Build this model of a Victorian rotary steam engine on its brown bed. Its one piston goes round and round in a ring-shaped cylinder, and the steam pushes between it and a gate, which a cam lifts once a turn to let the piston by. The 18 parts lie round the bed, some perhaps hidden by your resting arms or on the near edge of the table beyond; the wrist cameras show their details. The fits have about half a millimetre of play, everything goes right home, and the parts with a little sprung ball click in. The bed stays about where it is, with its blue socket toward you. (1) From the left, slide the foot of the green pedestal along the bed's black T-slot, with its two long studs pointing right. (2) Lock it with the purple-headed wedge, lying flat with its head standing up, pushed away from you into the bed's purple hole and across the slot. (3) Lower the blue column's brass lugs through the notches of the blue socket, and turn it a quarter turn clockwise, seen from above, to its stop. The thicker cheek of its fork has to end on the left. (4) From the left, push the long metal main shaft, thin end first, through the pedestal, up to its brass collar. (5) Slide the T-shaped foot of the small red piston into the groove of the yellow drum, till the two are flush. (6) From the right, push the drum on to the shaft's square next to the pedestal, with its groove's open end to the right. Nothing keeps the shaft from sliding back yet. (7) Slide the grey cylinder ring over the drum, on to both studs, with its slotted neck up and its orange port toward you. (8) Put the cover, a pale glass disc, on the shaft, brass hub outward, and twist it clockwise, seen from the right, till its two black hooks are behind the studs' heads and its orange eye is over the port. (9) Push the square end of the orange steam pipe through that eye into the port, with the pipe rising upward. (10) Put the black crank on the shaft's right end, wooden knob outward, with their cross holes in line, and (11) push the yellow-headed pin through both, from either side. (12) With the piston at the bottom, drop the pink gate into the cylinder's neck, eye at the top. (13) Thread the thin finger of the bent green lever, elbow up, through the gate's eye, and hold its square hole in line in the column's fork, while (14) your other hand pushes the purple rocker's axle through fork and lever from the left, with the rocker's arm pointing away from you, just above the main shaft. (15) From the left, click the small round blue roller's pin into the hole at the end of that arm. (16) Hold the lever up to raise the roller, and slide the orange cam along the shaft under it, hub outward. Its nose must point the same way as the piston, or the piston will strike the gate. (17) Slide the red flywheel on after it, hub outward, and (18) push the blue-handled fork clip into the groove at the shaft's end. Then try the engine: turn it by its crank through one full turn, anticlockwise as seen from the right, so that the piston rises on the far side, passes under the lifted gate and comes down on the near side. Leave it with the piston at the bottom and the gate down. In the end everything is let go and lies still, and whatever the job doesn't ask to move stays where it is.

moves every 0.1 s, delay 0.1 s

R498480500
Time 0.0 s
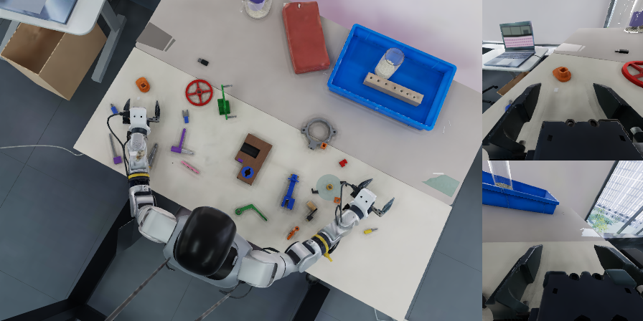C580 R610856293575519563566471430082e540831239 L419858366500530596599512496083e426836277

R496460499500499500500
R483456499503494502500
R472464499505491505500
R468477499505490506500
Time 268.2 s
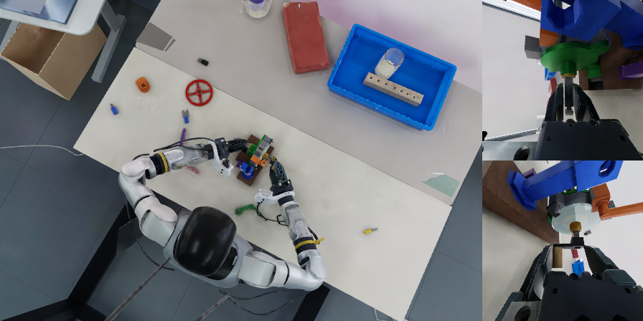C580 R524853312470518594520405524048e547823230 L504849327592527527480594474012e423818297

L501497501
R496500502 L501497501
R494499504500498499490 L501497501
R494499504 L501497501
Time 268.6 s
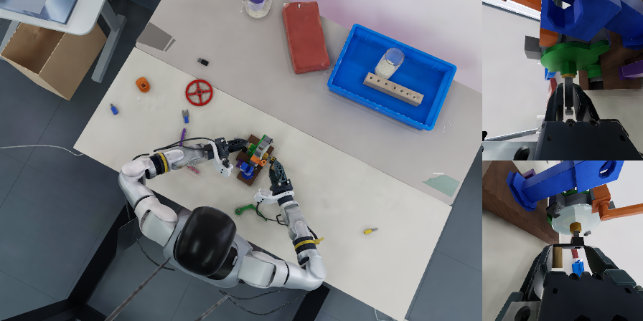C580 R522853312469518593519405524048e547823230 L504849326592527527480594474012e423818297

R496500503 L501497501
R496499503 L501497501
R496499503 L501497501
R497499502 L501498501
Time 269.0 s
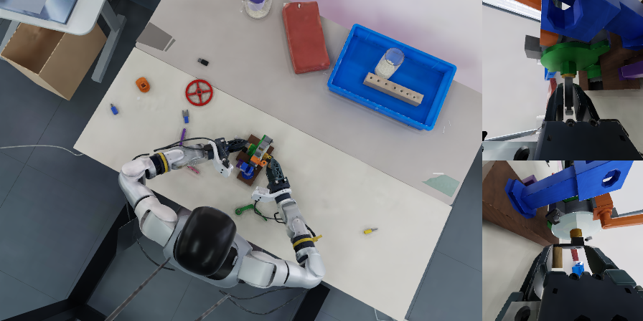C580 R521853313469518593519405525048e547824231 L504849326592527527480594473012e423818297

R495499501501499500490 L501498500
R492498501501498501490 L501498500
R493498501501497501490 L501498500
R493498500501497501490 L501498500
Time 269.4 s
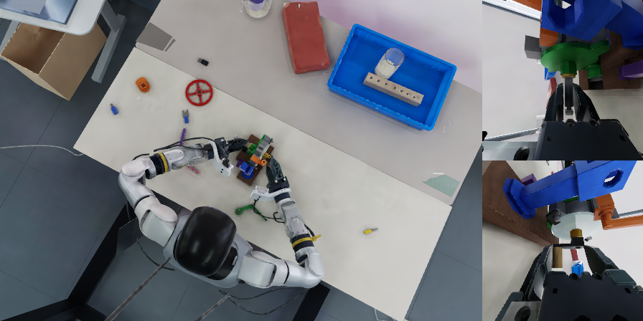C580 R521853314470518594518405524048e546824232 L504849327592527528480594473012e423818297

R493498500501497501490 L501498500
R493498500 L501498499
R493498499 L501498499
R493498499 L501498500
R493498500500498502490 L501498499
R493498500500498502490 L501498499
R495498500500498502490 L501498500
R497498499501497502490 L501498500
R496498499501497502514 L501498499
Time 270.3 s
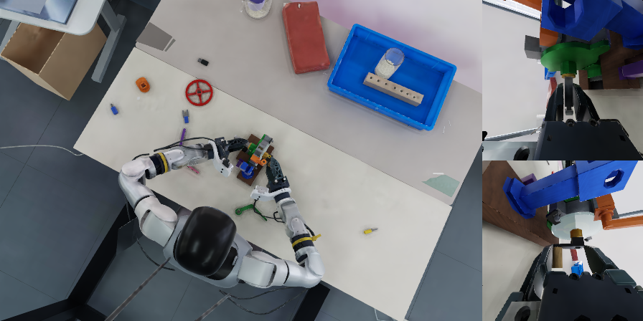C580 R521853314469518593518405524048e546824232 L504849327592527528480594473012e423818297

R496498499500498502512 L501498499
R496498500500499501510
R501499501
hold
